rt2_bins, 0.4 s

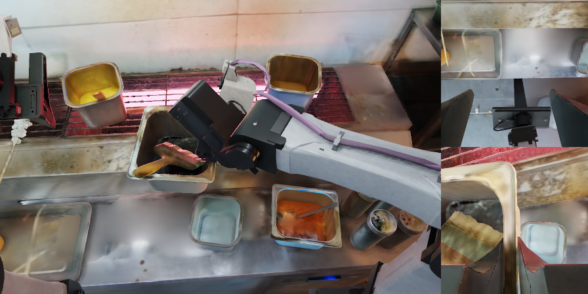R 289 19 340, 72 10 -69, -12 -96 -27, 12. L 276 331 454, 46 -2 -89, 1 -100 2, 87. Camera -63 19 850, 56 -3 -83, -5 -100 0

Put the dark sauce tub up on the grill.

0 204 109 130 127 128 118 255 128 128 128 128 128 128 0
